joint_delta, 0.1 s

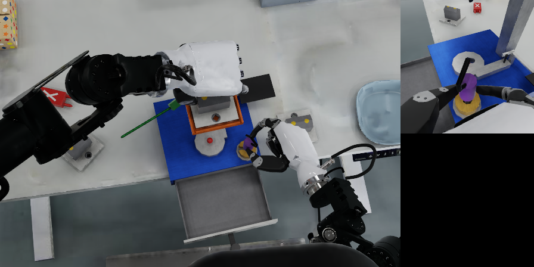R joints 16 -18 33 87 -94 -26 -21, 392 -74 98, 22 86 -46, 97 -25 1, 19, tips -15 124 191, -16 171 200, -26 128 150, -48 134 144, -69 139 137. L joints -91 24 -10 -78 117 -21 -31, 417 -1 304, -19 -5 -98, 18 -98 2, 51, tips 57 120 194, 59 192 202, 60 135 146, 80 139 136, 101 145 128. Camera 95 35 1181, 29 -1 -96, -5 -100 0

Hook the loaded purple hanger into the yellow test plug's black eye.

R500500500500500500500518t500495501i500504501 L502498506501500494496483t500500500i500500500
